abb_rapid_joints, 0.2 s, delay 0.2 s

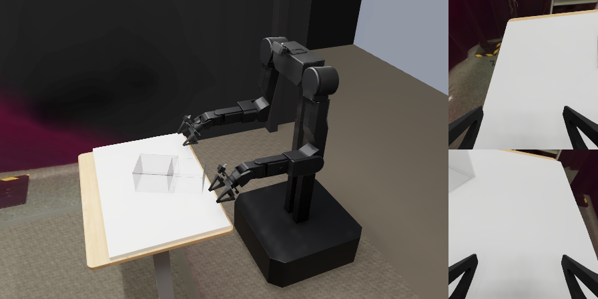R joints -5 8 0 -86 1 1 34, 606 -264 68, 84 -8 -53, -1 -99 14, 99. L joints 7 -8 0 88 2 -1 -32, 619 260 97, 88 4 -47, -1 -99 -11, 92. Torso joints 60. Base. Camera 1065 1463 1208, -31 -76 -56, -93 38 0
T_ROB_R: MoveAbsJ [-5.3,7.7,-0.1,-86.4,0.5,0.5,34.1], vmax, fine, tool0;
T_ROB_R: g_MoveTo 99.0;
T_ROB_L: MoveAbsJ [6.5,-8.5,-0.2,87.9,2.2,-1.0,-32.3], vmax, fine, tool0;
T_ROB_L: g_MoveTo 92.1;
Set_torso [60.0];
Set_base [0.0,0.0,0.0];

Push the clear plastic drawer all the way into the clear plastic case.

T_ROB_L: MoveAbsJ [2.0,-8.5,-2.9,91.1,4.2,-4.8,-27.8], vmax, fine, tool0;
T_ROB_L: g_MoveTo 83.7;
